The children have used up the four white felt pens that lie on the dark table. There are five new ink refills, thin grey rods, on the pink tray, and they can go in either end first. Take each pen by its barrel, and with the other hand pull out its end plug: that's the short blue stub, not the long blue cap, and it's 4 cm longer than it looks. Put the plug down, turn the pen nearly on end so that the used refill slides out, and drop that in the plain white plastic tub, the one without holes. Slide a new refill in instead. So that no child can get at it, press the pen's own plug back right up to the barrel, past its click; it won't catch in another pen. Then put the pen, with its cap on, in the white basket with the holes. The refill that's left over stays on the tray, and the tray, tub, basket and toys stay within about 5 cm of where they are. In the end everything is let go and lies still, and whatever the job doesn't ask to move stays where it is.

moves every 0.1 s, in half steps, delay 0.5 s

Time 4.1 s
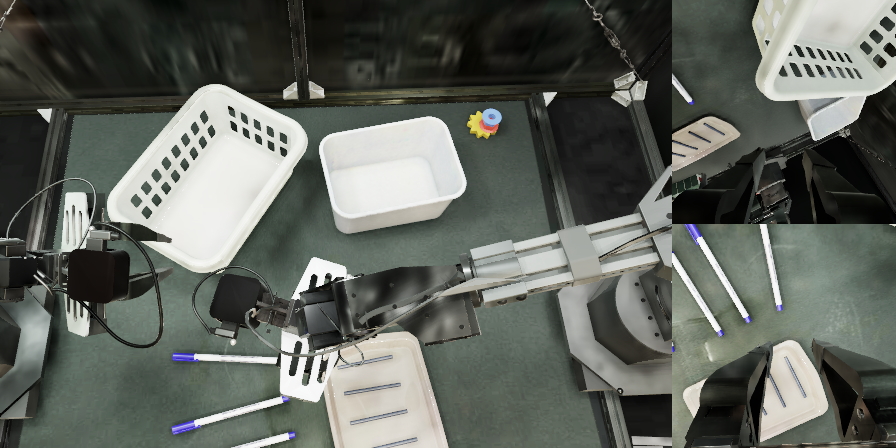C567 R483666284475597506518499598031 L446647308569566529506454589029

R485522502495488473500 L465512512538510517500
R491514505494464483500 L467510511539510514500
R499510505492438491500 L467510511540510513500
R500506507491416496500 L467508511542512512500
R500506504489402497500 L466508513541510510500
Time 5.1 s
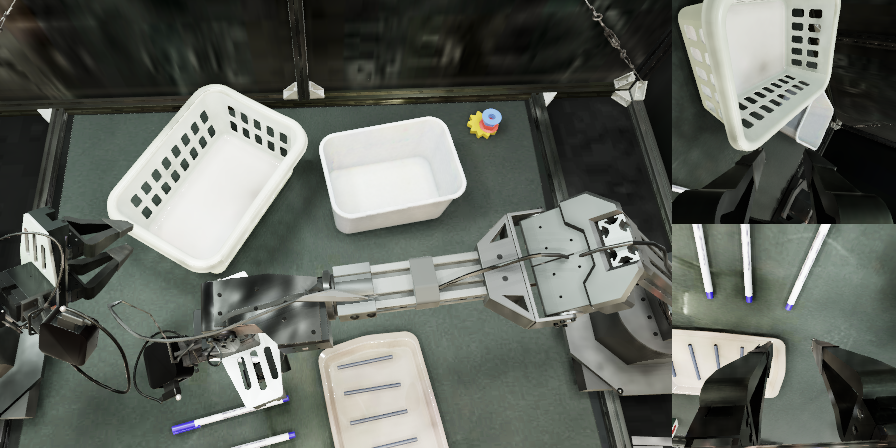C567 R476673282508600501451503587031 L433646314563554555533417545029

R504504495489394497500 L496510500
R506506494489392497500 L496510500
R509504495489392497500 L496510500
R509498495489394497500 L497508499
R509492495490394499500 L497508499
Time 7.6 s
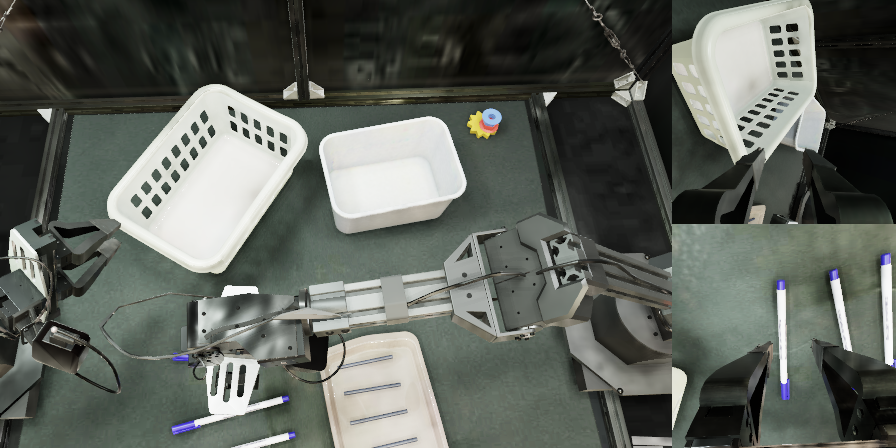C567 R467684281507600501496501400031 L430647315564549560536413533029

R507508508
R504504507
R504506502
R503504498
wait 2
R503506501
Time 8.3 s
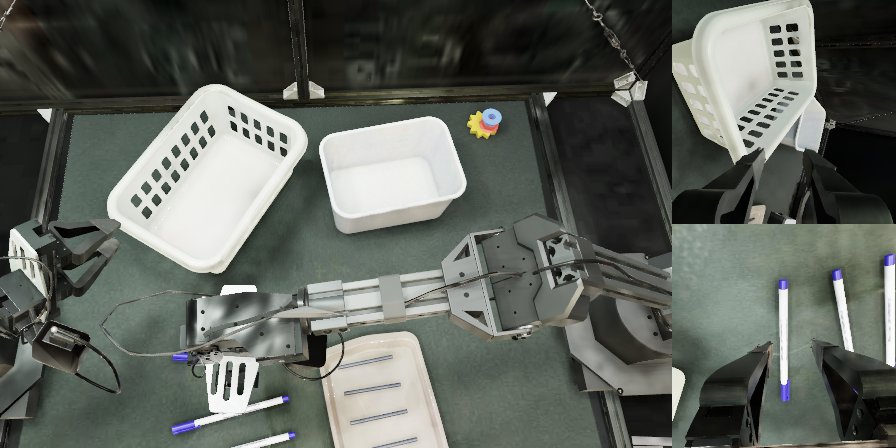C567 R467684282508600501496501400031 L430647315564549560536413533029

R501512502
R501512502
R500512504
R501514506
R500512504499502498500
R501514506
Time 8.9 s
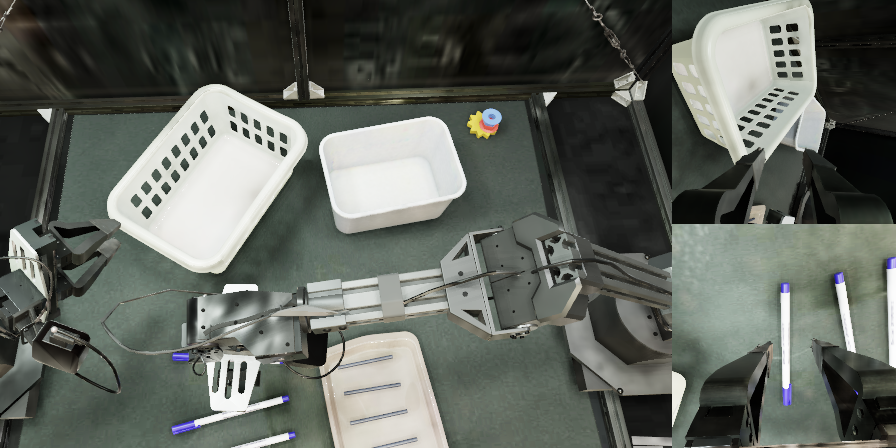C567 R468686282509600500496501400031 L430647315564549560536413533028

R499514505
R498510504
R500514504
R502516503
R500512504
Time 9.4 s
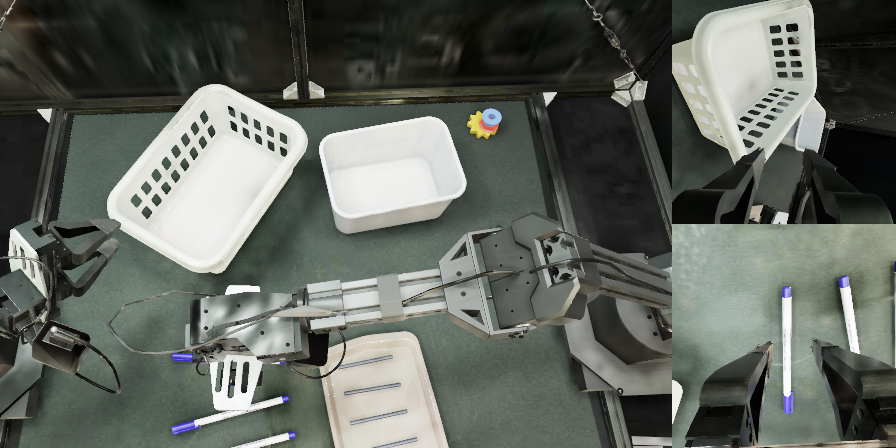C567 R468689283510600500495500400031 L430647315564549560536413533028

R500512504
R499516503
R499514503
R499514503
R501516502
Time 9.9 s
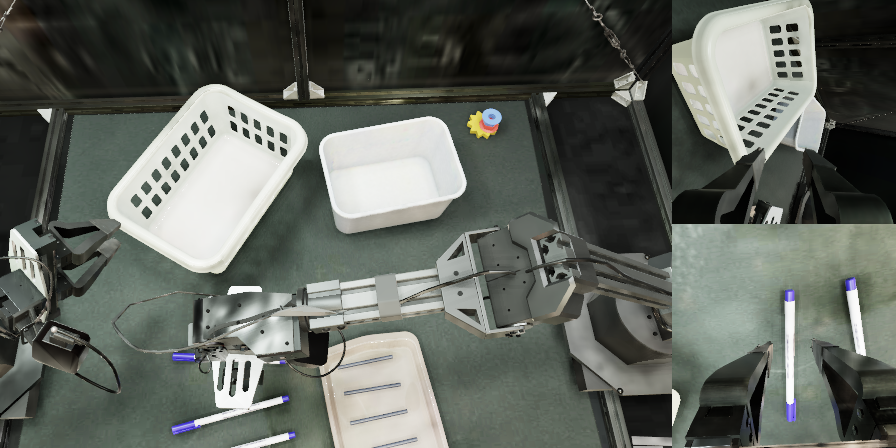C567 R468691283509600500495500400031 L430647315564549560536413533028

R501514502
R500510500
R501508502
R498508501
R499506503
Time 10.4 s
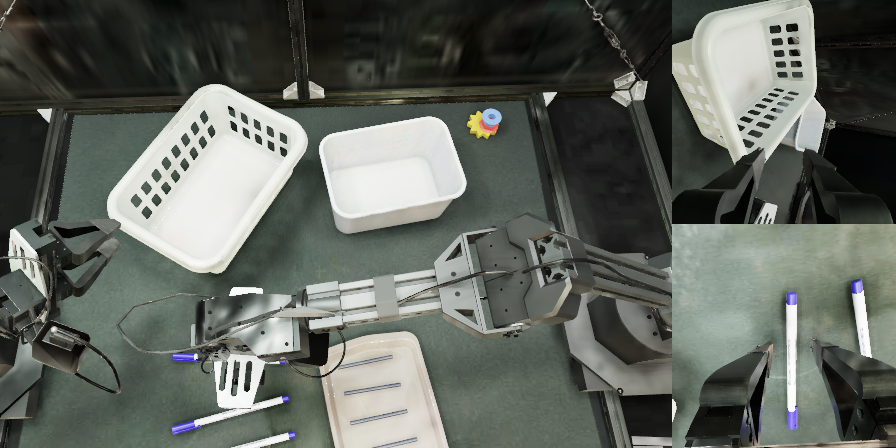C567 R469694283509600500495500400031 L430647315564549560536413533028

R498508501
R498504501
R498506501
R500500500
hold
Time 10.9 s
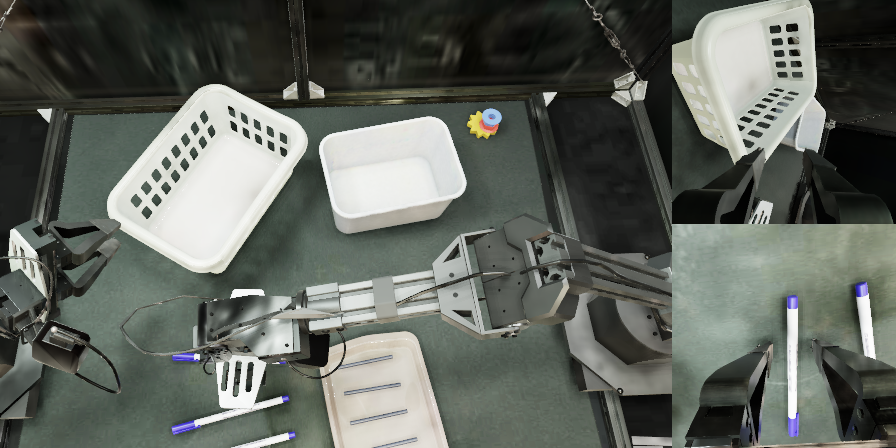C567 R469696283510600500495500400031 L430647315564549560536413533028

R500498500
R500496500
R500494500
R498492501
R498492501
R500496500
R498494501
R498494501
R498496501
R498496501500500500469
R498496501500500500469
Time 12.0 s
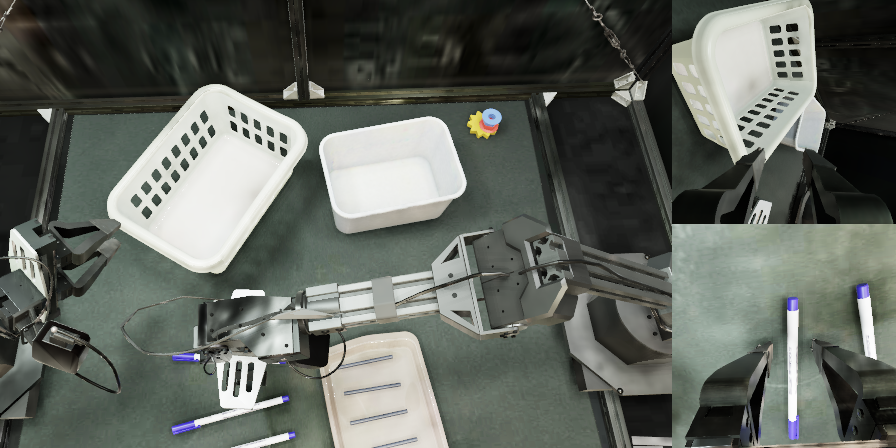C567 R469696284510600500495500400031 L430647315564549560536413533028

R497494499499500503483
R496496500499500503493
R497496499501500502493
R498496501500500500493
R507472500
R512448500
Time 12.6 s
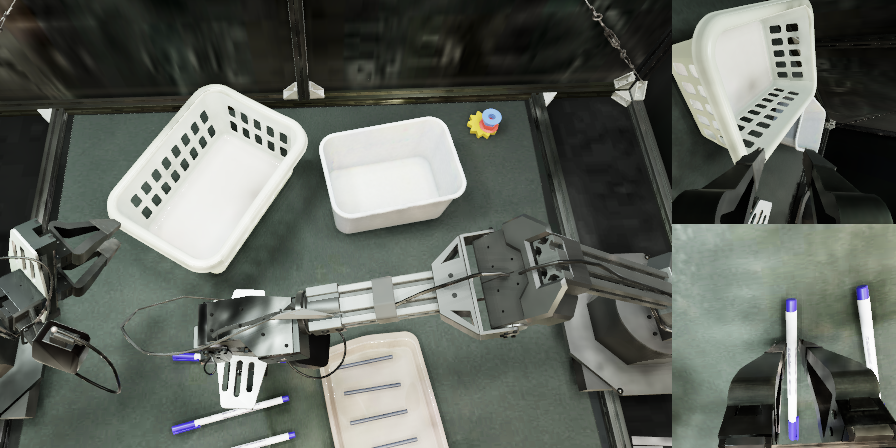C567 R469696284510599500495500400008 L430647315564549560536413533028

R529426501
R540418501
R549418501
R554430500501516502493
R557442498503532501494
R539466495505556501493
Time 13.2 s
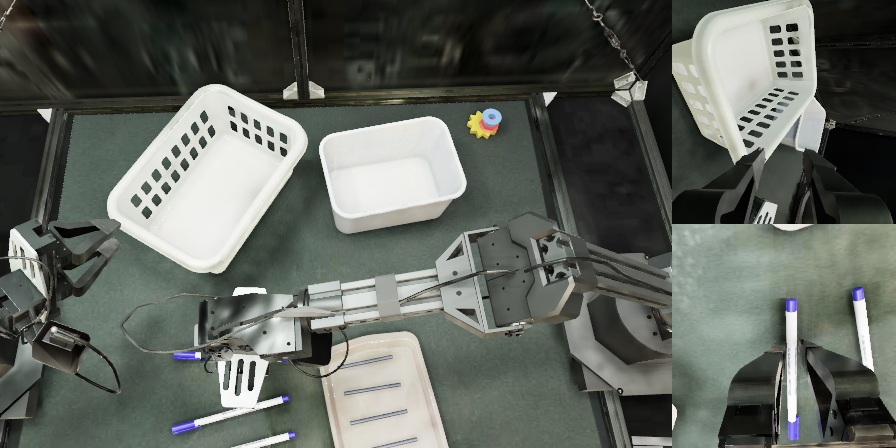C567 R471691284511599500495500400008 L430647315564549560536413533028

R520482495507572500494
R509494495509590499493
R503494493509600499493
R504496491510604501493
R498496489510606501493
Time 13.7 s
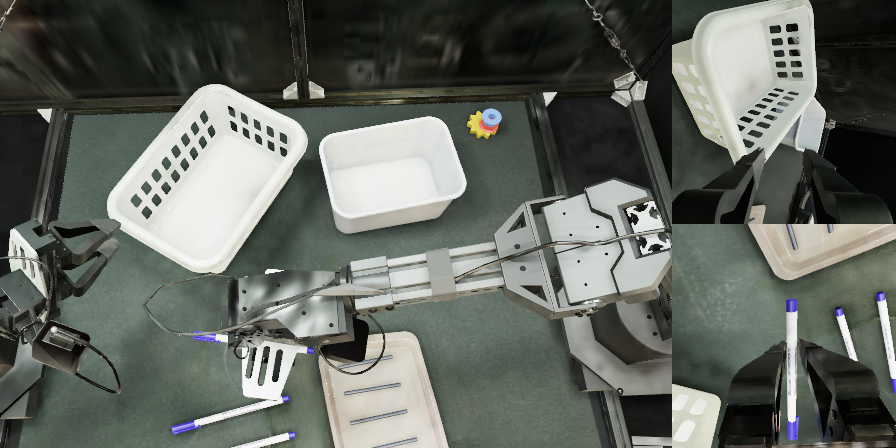C567 R481678285510600500475502403008 L430647315564549560536413533028

R497498490510608501493
R497498490510608501493
R498502489511606498493
R499504491510606497493
R499508491510606497493
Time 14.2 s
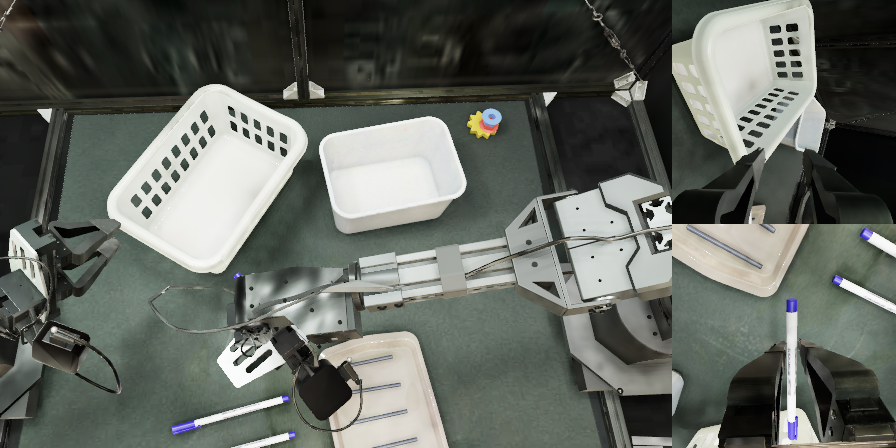C567 R483677286510600499413508451008 L430647315564549560536413533028

R498512492510606497493
R499512494511606498493
R497512495509606499493
R497512495509598499493
R498512497508588498493
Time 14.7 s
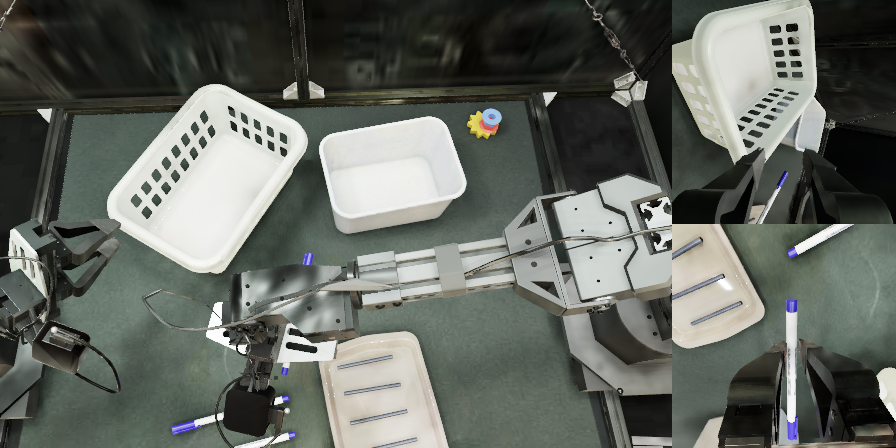C567 R483675285509600499408509537008 L430647315564549560536413533028

R512502516495564503493
R525492534480546510493
R535474554476534514493 L514502503500498500500
R541458560477530516493 L530506507500494500500
R543464556479526512493 L538504512499490498500
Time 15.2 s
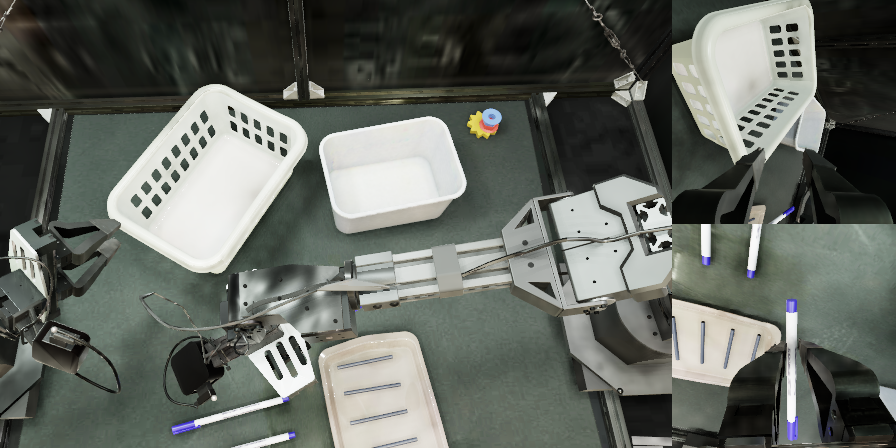C567 R483675284509600500464504593008 L430647315564549560536413533028

R544466550478522511493 L556504515499488498500
R548468553477522509493 L571504520500486496500
R545470552480522510493 L576506522500484496500
R545472555479524508493 L577506524501484497500
R546474554476522507493 L579504522500484496500
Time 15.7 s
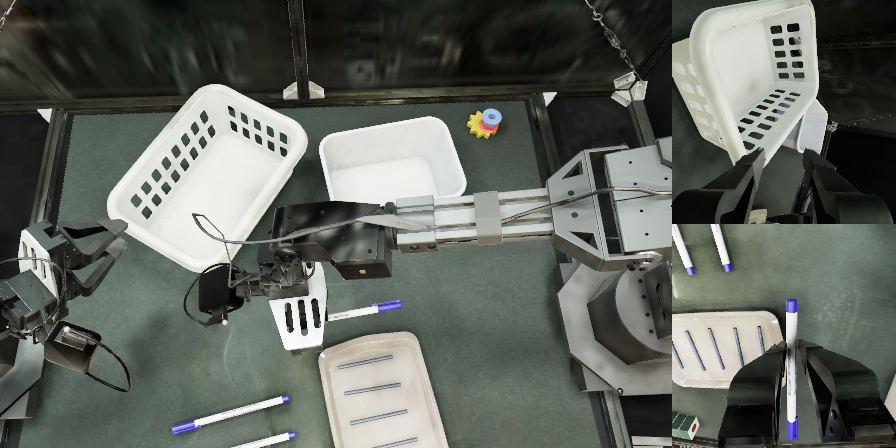C567 R490672295500599484490516598008 L434649316561549562536413533028

R546476554476522507493 L578502521500484496500
R547478555475522506493 L577502524499484494500
R547478555475522506493 L577500524499482494500
R548480553475520506493 L576498525499482494500
R540484543474520504493 L576498525499482494500
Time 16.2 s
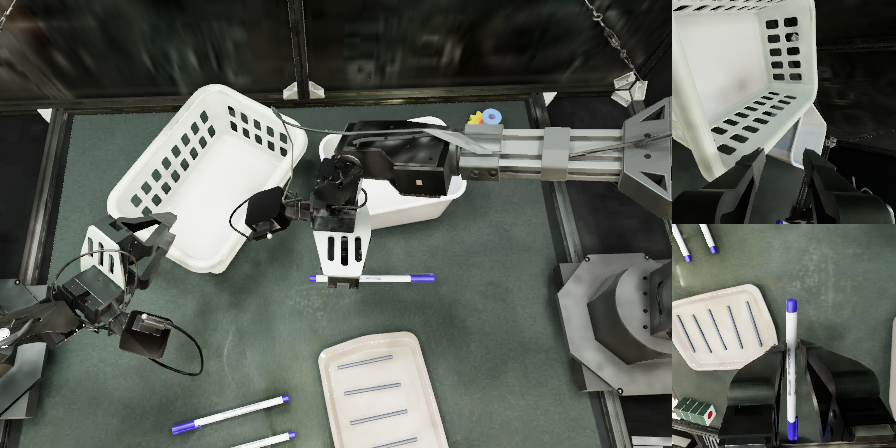C567 R501665307490595469505532595008 L449653320554549568533413537028

R533486536473520502493 L577500526499480494500
R527490526473520502493 L574496526498482492500
R515494514482512501493 L574494526500482493500
R505500501491504501493 L577494526500482493500
R500502493 L573494524499482494500
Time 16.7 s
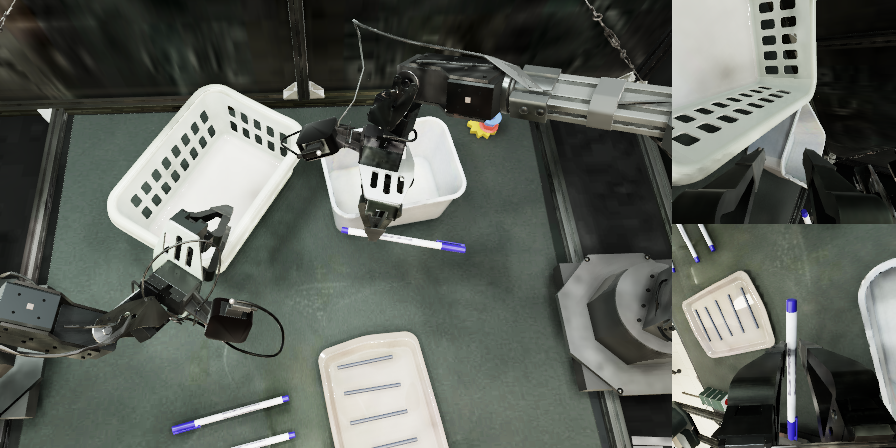C567 R511660320480587456518548586008 L466656325545550574530413540028

R499502491 L571488518499482494500
R499504491 L566484512500484493500
R498502492 L559480509500486493500
R498504492 L548476506499488491500
R499502494 L535474504499492491500
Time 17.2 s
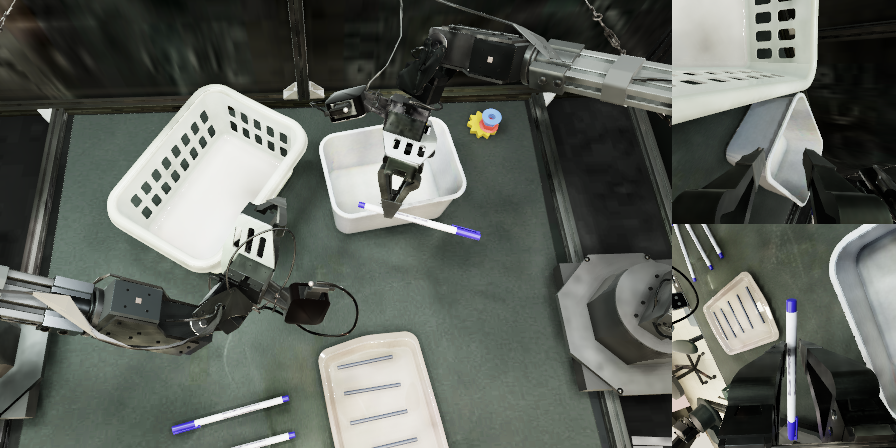C567 R515659325475582449526556579008 L482661330536550579525413543028

R497502495 L529472501499492491500
R498504497 L525472499500494493500
L523468500500494493500
L521468497499496491500
L520466495499496491500
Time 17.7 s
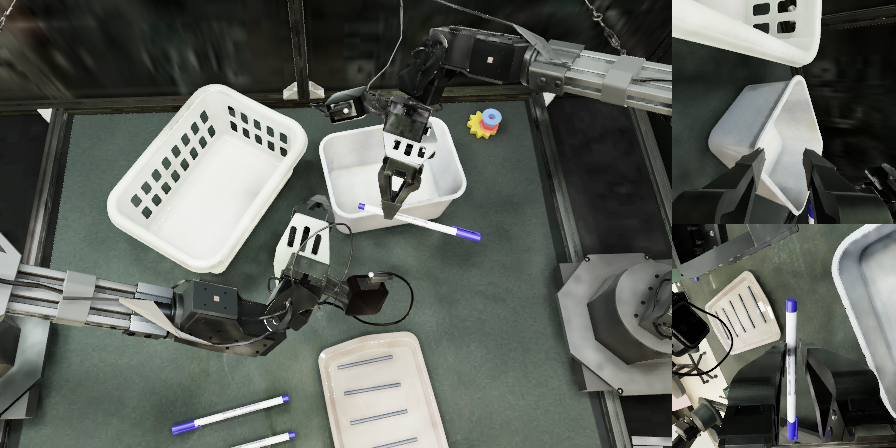C567 R515659325475582448525557578008 L494663331528549582521413545028

L522464494499496491500
L523468491499496491500
L518466491499498491500
L512466493500500493500
L508464493500502493500
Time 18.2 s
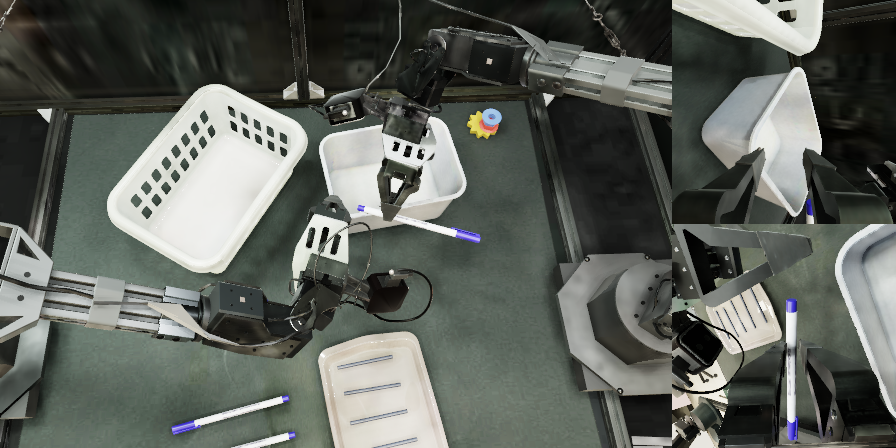C567 R514659324475582448525557578008 L498663331525549583519413546028

L508464493499502491500
L508464493499502491500
L506464491499500491500
L505464492499500491500
L504468495500502493500
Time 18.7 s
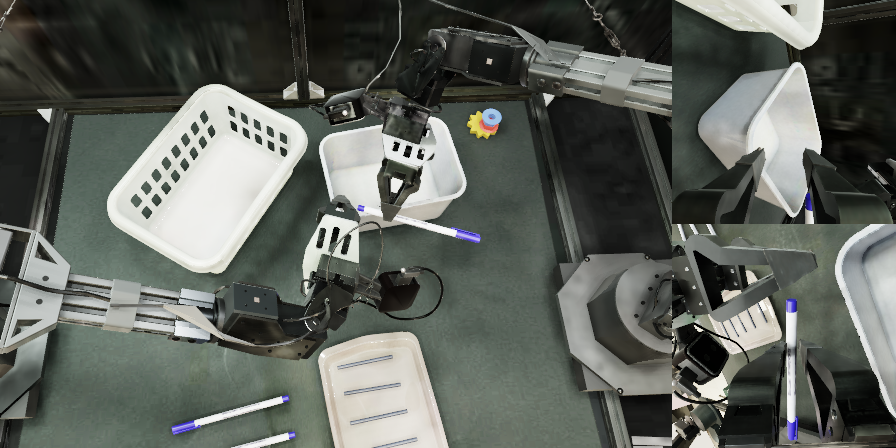C567 R514659324475582448525557578008 L499664332523549584518413546028

L502478499
L502490499
hold
hold
hold
L509496499
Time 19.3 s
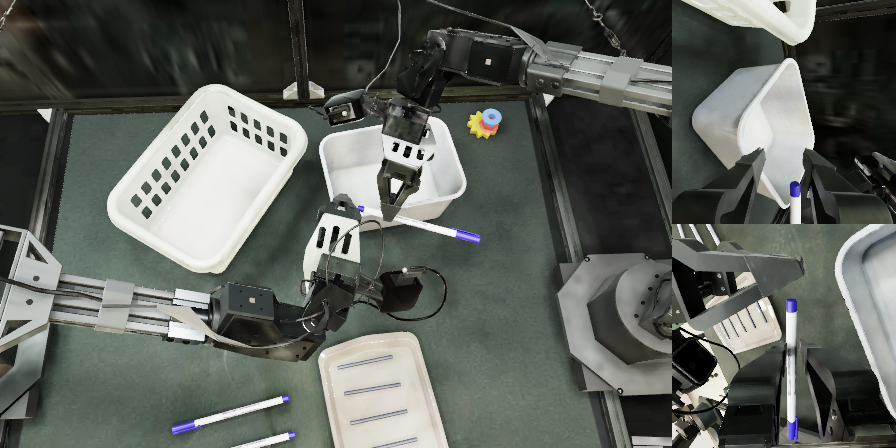C567 R514659324475582448525557578008 L500660331525548584516412546028

L515496498499498498500
L519496496
L511508496
L511514496
L515516493
L517514494
L515514493
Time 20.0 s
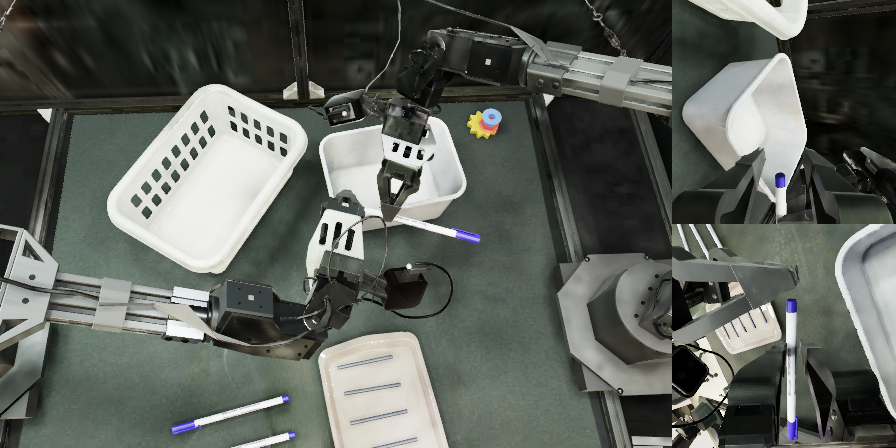C567 R514659324475582448525557578008 L502657330526548584513412546028

L510514494
L505516497
L502516496
L503516498
L502518496
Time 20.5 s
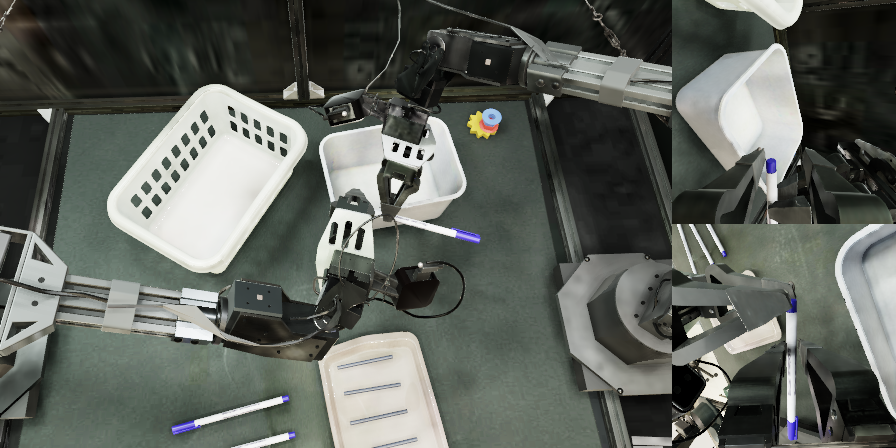C567 R514659324475582448525557578008 L505656330526548584513412546028

L502512499
L502508499498500501472
L500504500498500501472
L501502502498500501485
L501498502500500500495
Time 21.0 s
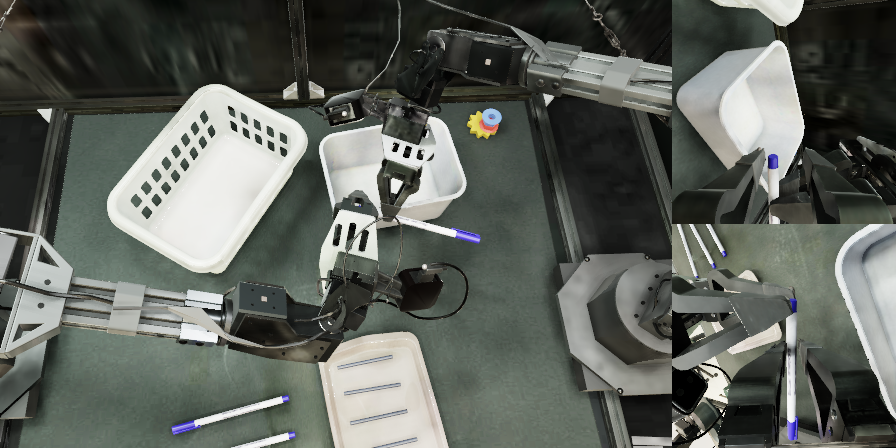C567 R514659324475582448525557578008 L505657330525548584514412546028

L501498502500500500495
L501498502500500500495
hold
hold
hold
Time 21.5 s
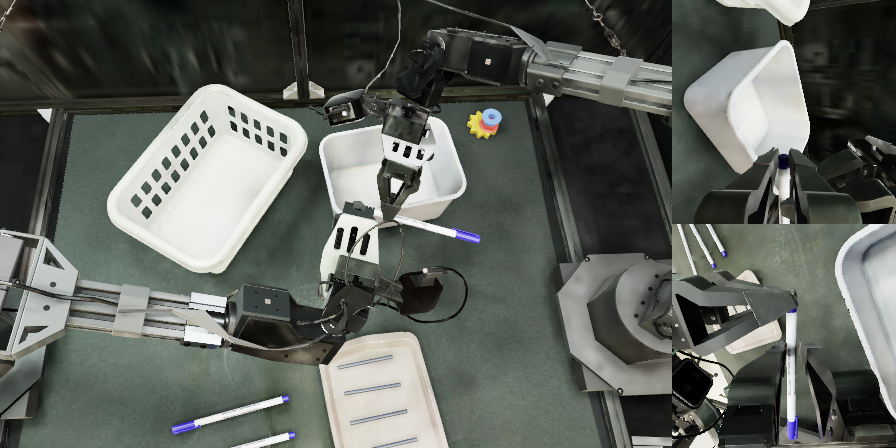C567 R514659324475582448525557578008 L506658329525549583515413547006

hold
L489500504
L476500507
L458500511
L439500516
R505500501 L425508515497496502495
R509500504 L418512515492494502495
R505500504 L437524489477492505495
R503500505 L452536466464490506495
R505496509492506502493 L470540450456488508495
R507490512487512506493 L476542444454488509495
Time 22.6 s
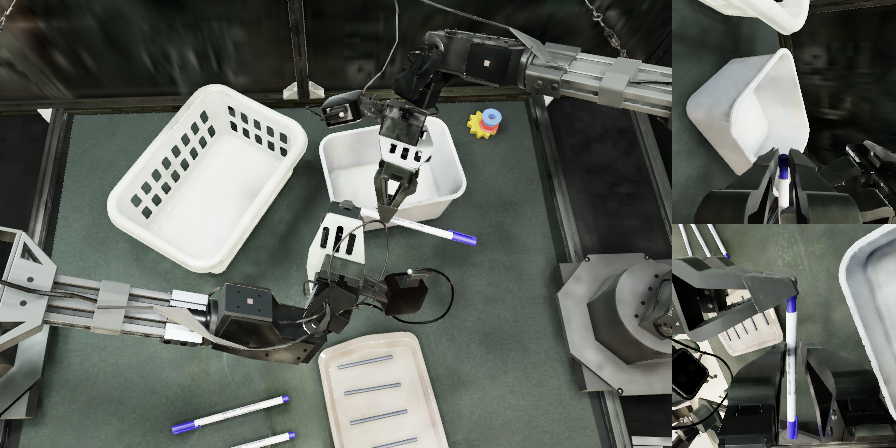C567 R514659323475582448524557579008 L499658330526549583515413547006

R512482521477520509493 L485538441453488507495
R513476525472524512493 L487536440452488506495
R515472528469526514493 L489534439450488507495
R515472528467526515493 L489536443451488508495
R514472527467526515493 L489540446451486508495
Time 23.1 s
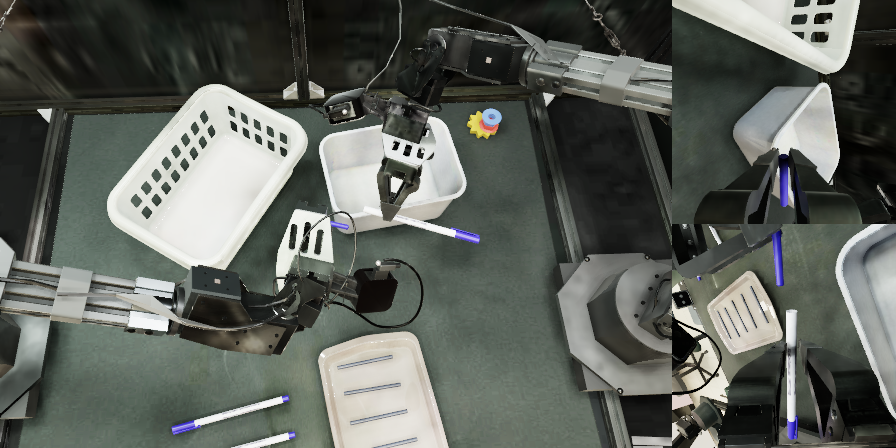C567 R515658325473580446526560576008 L490665324518568571515427567006

R512472528467526515493 L487546447452486510495
R513474525466526513493 L488554449452486510495
R514474527464526514493 L490558452452488510495
R514474527464524514493 L491564461451488508495
R513474529466524513493 L491566470451488508495
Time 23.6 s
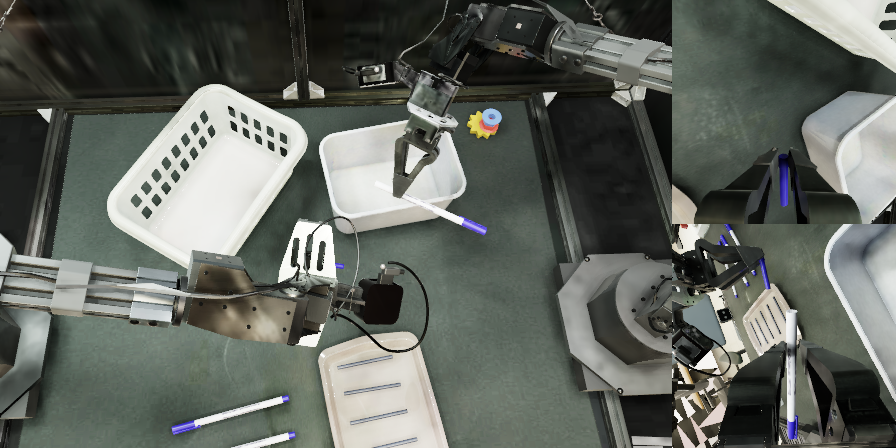C567 R518653332454564438532577555008 L489671311510589544512455589006

R510478524471522513493 L494570483462490507495
R509482518474518511493 L497570490475492506495
R505488509454526478493 L498558492486496504495
R501496502431534448493 L497550490492498502495
R498498497419536432493 L494532494
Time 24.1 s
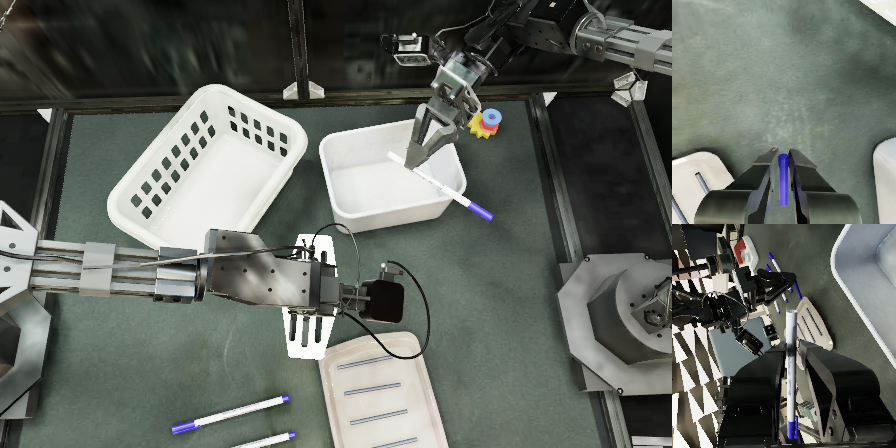C567 R521647338436542435532591528008 L487682301502599511506489599006

R500500496418536430493 L491522496
R500500496417536428493 L488516496
R501500497417538428493 L488516496
R502498499419538427493 L486516497496500505517
R501496497419538427493 L489512497497500502517
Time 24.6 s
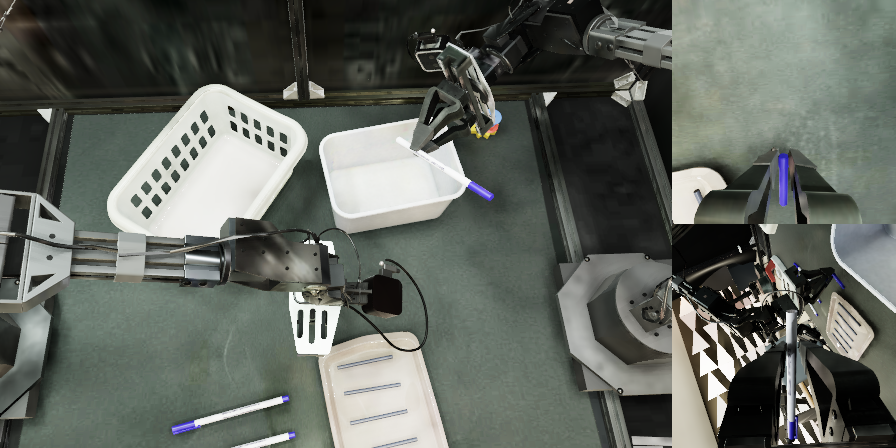C567 R522645341430533437554582482008 L488692301501600501503499600006

R501494497450524456493 L495482499498500501512
R501492497481510484493 L499452498
R502492496 L519442477500492500500
R502490496 L544436457501482495500
R502490496 L551444446501480495500
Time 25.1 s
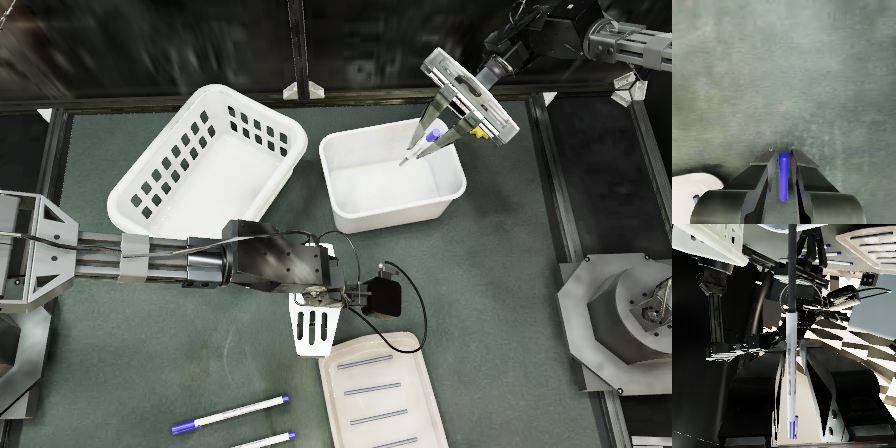C567 R522646341430533437569510429008 L487693300500600500503500600020

R501490497 L554470430500484496500
R501492497 L554490428501482497500
R501494497 L556496426501480497500
R501498497531486528493 L547514439501484497500
R500500500561472554493 L537528450501490497500
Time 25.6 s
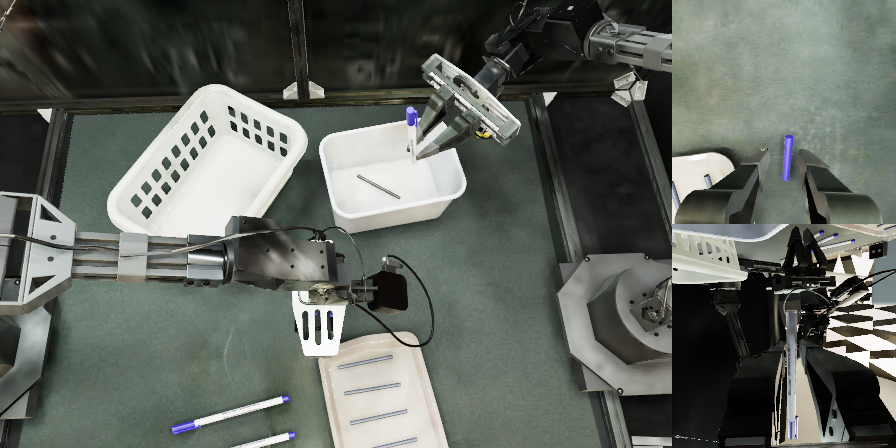C567 R522646341430533437567499426008 L490686296498600500493500600021

R500500500577464570493 L524520469499494498500
R499500503579462574493 L516504484
R498500504581462573493 L511492491
R496502505581464573493 L509490492
R494504506581464573493 L508488493
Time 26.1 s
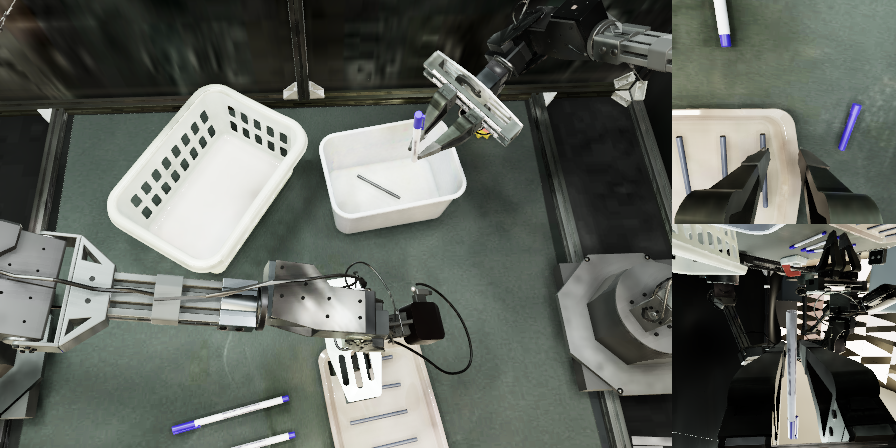C567 R523645340429533437570523433008 L500689284498600500480500598021

R494504506582462574493 L507490496
R490510499557470545493 L504494495
R486516492532478514493 L501494495
R481524481527478495493 L501498497
R476528472532472490493
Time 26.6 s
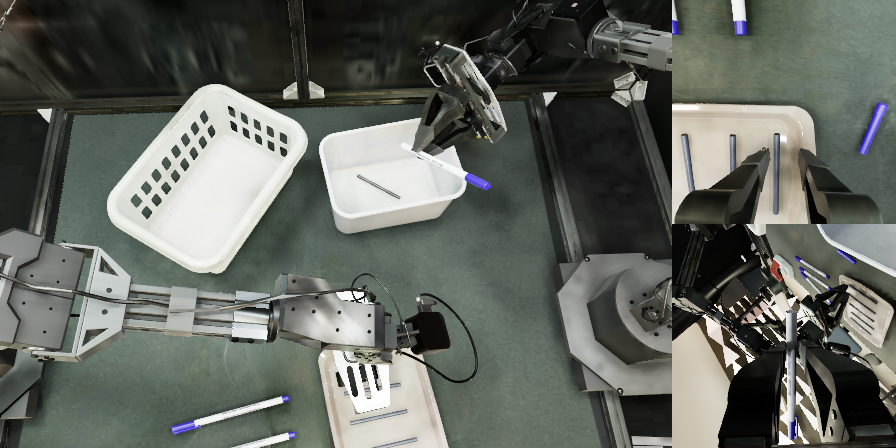C567 R523644340429532437548587491008 L501690282499600499478500598021

R475530471533470489493
R475528471535470488493
R476528472536470490493
R475524471536470490493
R476522472536470490493
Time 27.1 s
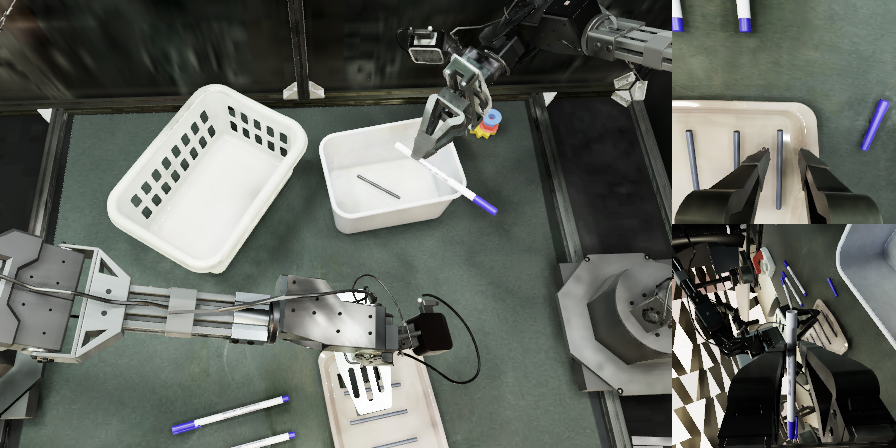C567 R522647338436542435533591527008 L502690282499600499479500598021

R477518474536472490493
R482512483526480493493
R483508487521484497493
R482506490521486497493
R483504487520484498493
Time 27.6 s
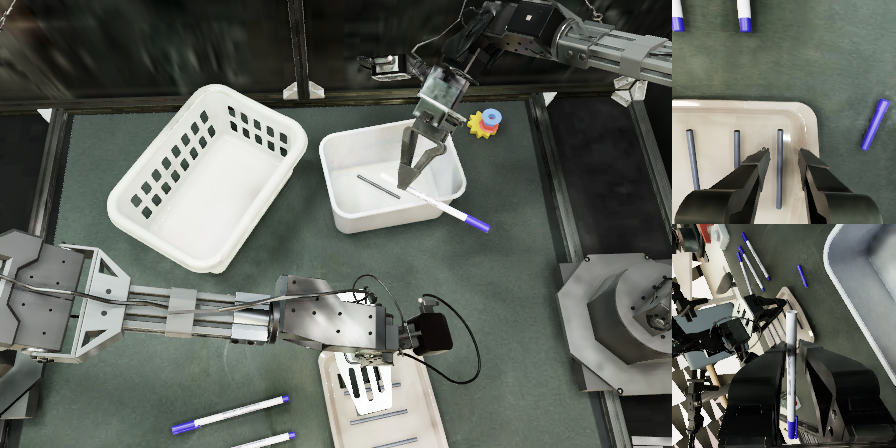C567 R518654331456563436533578553008 L502690282499600499479500598021

R483502487520484498493
R486498492514488501493
R485500495514490501493
R485500495516490500493
R483502491516488500493
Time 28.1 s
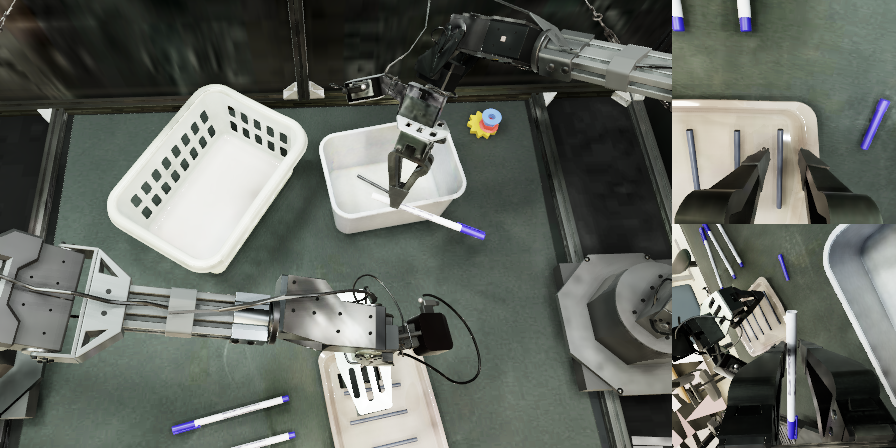C567 R516658327469575442530566569008 L502690282499600499479500598021

R484498493513490502493
R487494498508494502493
R488492503505498504493
R489492502505498504493
R489492502505498504493
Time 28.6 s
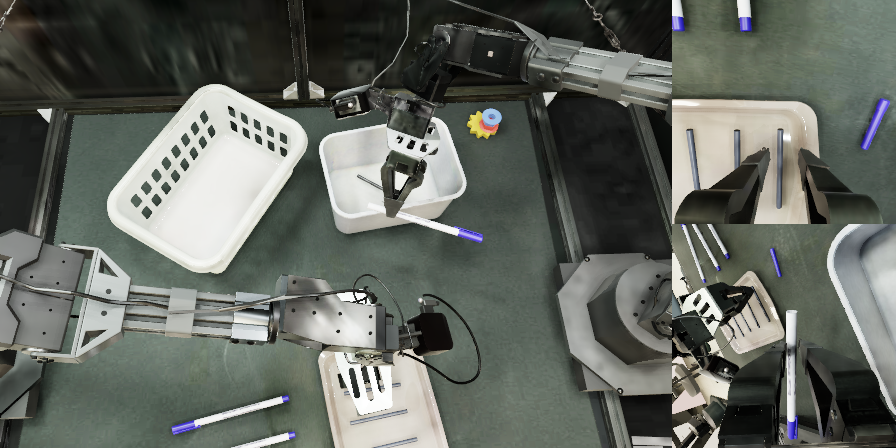C567 R515660325475580446528560575008 L502690282499600499479500598021

R489492502
R491494501
R496496500
hold
hold
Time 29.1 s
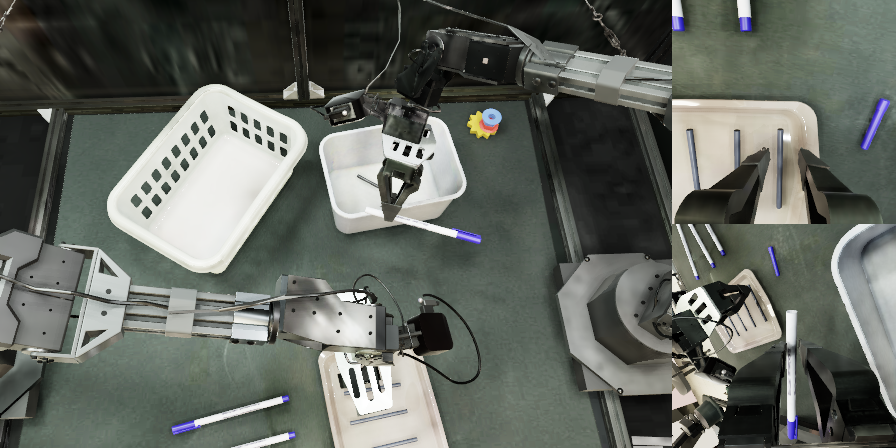C567 R515660325476581447526558577008 L502690282499600499479500598021

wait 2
L498504501
L495508503502502499500
L494514501
L495514503
L496510500
L496508500
L496508500
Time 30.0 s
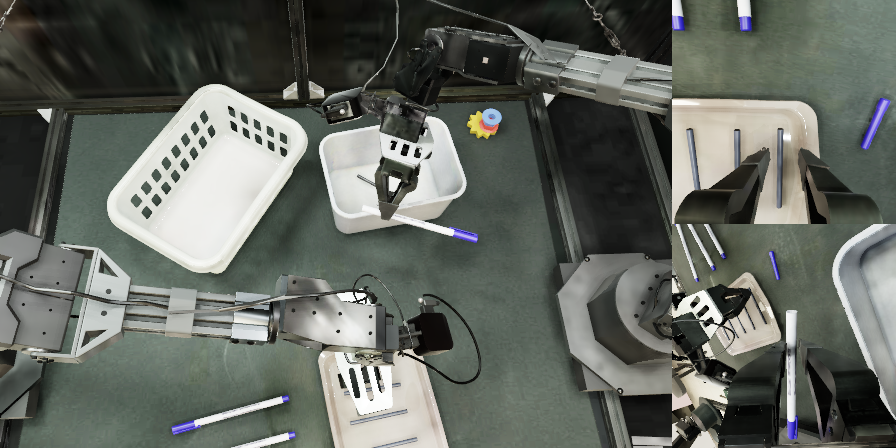C567 R514659325475582448525557578008 L502690282500600500479500598021

L496508500
L496510500
L494512501
L493514500
L493516500
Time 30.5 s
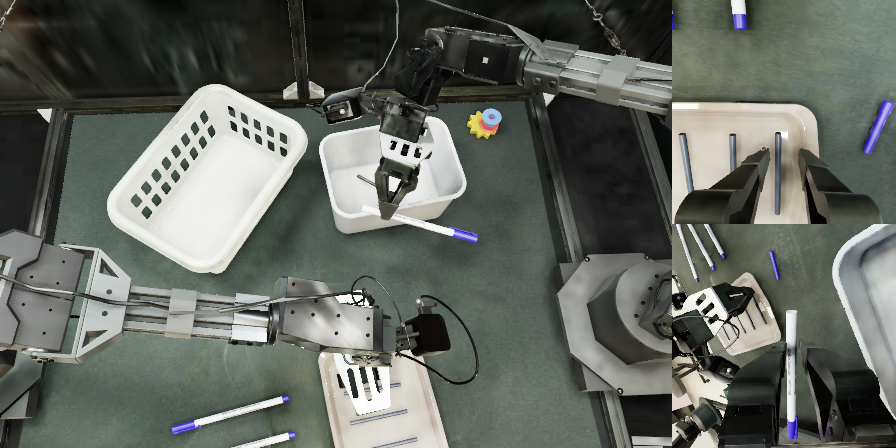C567 R514659325475582448525557578008 L502692282500600500479500598021

L493516500
L491518501
L493520500
L491520501
L491522501
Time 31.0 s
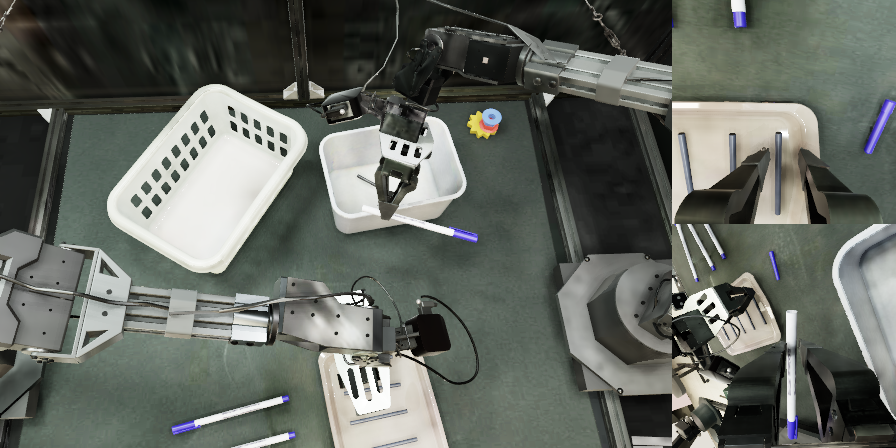C567 R514659325475582448525557578008 L502692282501600500479500598021

L491522501
L500500500500500500500
hold
hold
hold
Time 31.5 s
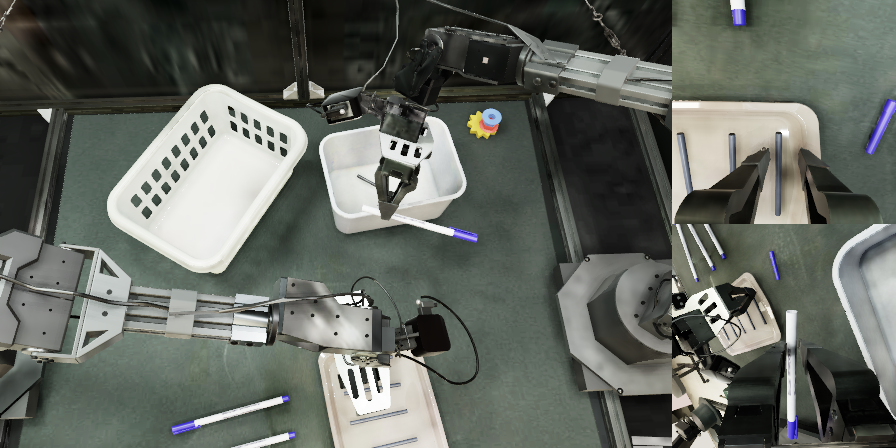C567 R514659325475582448525557578008 L502693282502600500479500598021

L498504501
L498506501
L498506501
L499506498
L497506499
L497506499
L498506501500500500479
L497506499500500500479
L497506499501500502491
L496504500
L496504500
L497504502
L495478503
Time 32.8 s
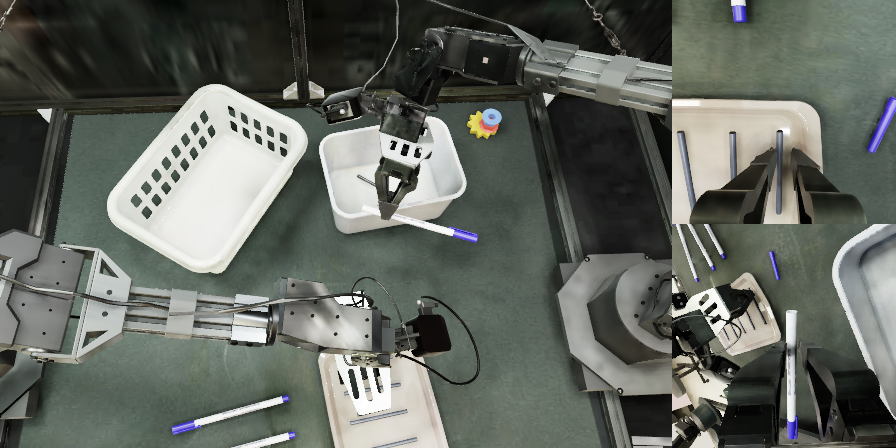C567 R514659325475582448525557578008 L503693282503600500479501598000

L497452502
L496428512511512503500
L505406523523522500500
L504406537531528500500
L499412540532532499500
L495424554535530500500
L491432562535530500500
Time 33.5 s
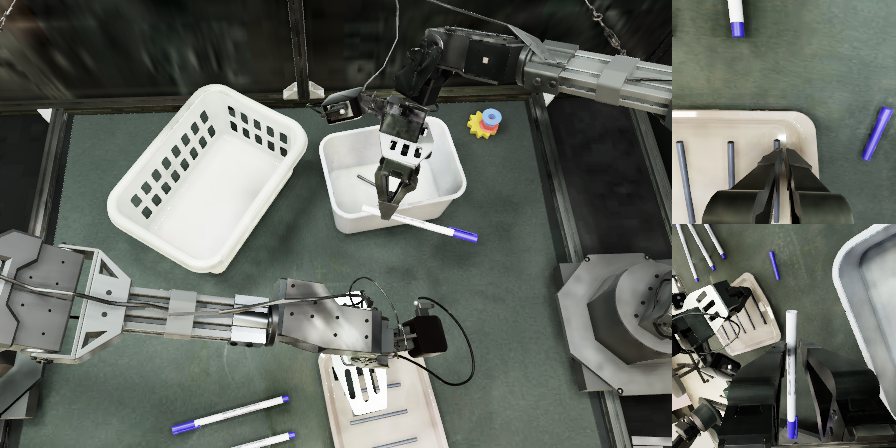C567 R514659325475582448525557578008 L500690283497600502480497598000

L484442566534528503500
L482446567533528504500
L481446570534528503500
L483446569534530503500
L483448569534530503500
